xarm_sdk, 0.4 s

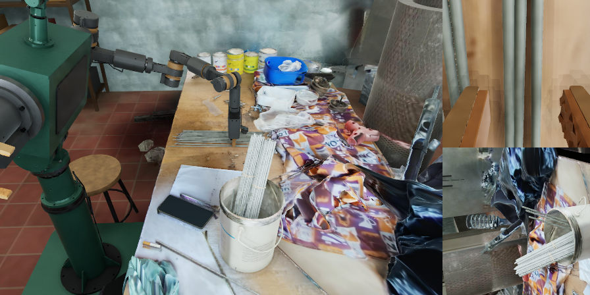R 182 -495 497, 92 0 -39, -39 -2 -92, 72. L 554 248 24, 0 0 -100, -7 -100 0, 22. Camera 469 -833 772, 3 81 -58, 100 -3 0
right.set_servo_cartesian([182.2, -495.0, 496.7, -112.8, -1.0, -89.6])
right.set_gripper_position(849)
left.set_servo_cartesian([554.3, 248.1, 24.1, 180.0, -0.2, -4.0])
left.set_gripper_position(264)

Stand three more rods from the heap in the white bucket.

right.set_servo_cartesian([182.1, -494.8, 496.4, -112.8, -1.0, -89.5])
right.set_gripper_position(842)
left.set_servo_cartesian([554.3, 247.2, 18.8, 179.8, -0.3, -4.4])
left.set_gripper_position(260)
